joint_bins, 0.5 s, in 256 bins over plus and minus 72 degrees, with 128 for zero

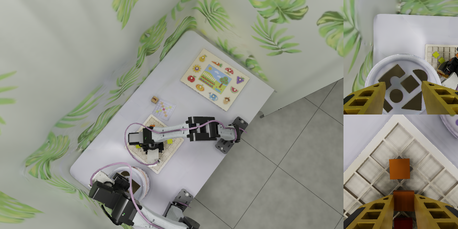R joints 42 124 89 -55 -21 -93, 258 82 27, -24 26 -94, 71 71 1, 25. L joints 11 78 93 -79 3 7, 286 279 293, 43 3 -90, 6 -100 0, 48. Camera 155 66 1352, 11 -14 -98, -78 -62 0

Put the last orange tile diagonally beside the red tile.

128 128 128 128 128 128 54 128 128 128 128 128 128 130
